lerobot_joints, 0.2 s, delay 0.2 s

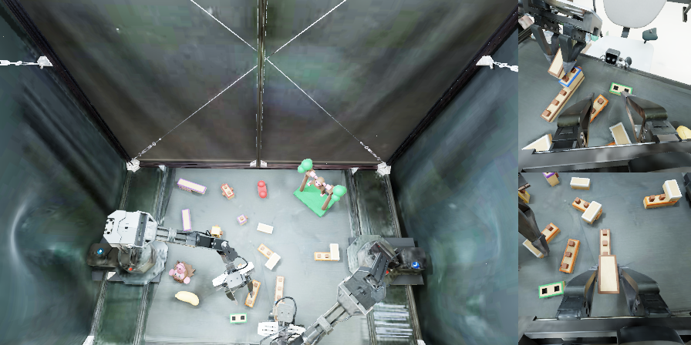R joints 39 38 -21 -30 104 138, -188 -84 91, 68 -7 -73, -11 -99 -1, 31. L joints 1 12 29 -74 50 117, -152 47 101, -75 -35 -57, -42 91 0, 46. Camera -223 8 1241, 45 -1 -89, 1 -100 2
{"right_j1.pos": 39.5, "right_j2.pos": 38.0, "right_j3.pos": -20.9, "right_j4.pos": -29.6, "right_j5.pos": 103.8, "right_j6.pos": 138.3, "right_grip.pos": 50, "left_j1.pos": 1.3, "left_j2.pos": 11.7, "left_j3.pos": 28.9, "left_j4.pos": -74.0, "left_j5.pos": 50.4, "left_j6.pos": 116.7, "left_grip.pos": 74}

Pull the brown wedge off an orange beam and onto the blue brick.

{"right_j1.pos": 39.1, "right_j2.pos": 39.5, "right_j3.pos": -21.1, "right_j4.pos": -30.4, "right_j5.pos": 103.5, "right_j6.pos": 138.4, "right_grip.pos": 0, "left_j1.pos": 1.3, "left_j2.pos": 11.7, "left_j3.pos": 28.9, "left_j4.pos": -74.1, "left_j5.pos": 50.4, "left_j6.pos": 116.7, "left_grip.pos": 75}
